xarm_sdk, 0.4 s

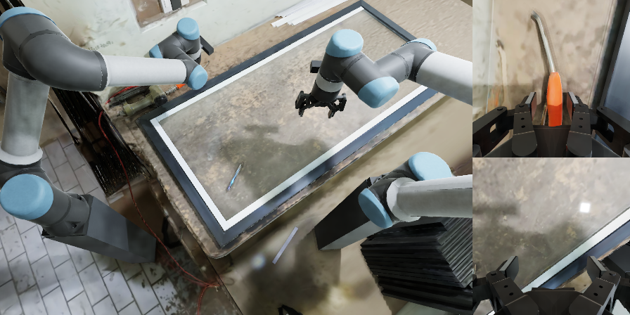R 229 -291 204, 0 0 -100, -14 -99 0, 85. L 599 135 30, 21 8 -97, -74 -64 -21, 39. Camera -285 -7 958, 44 -2 -90, -6 -100 -1
right.set_servo_cartesian([229.0, -291.1, 204.0, -179.9, -0.1, -8.1])
right.set_gripper_position(848)
left.set_servo_cartesian([599.4, 135.2, 30.1, -167.7, -4.3, -49.9])
left.set_gripper_position(394)

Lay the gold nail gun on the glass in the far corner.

right.set_servo_cartesian([228.9, -291.1, 203.9, -180.0, 0.0, -8.1])
right.set_gripper_position(850)
left.set_servo_cartesian([577.2, 146.8, 93.0, -168.7, -4.0, -50.7])
left.set_gripper_position(503)
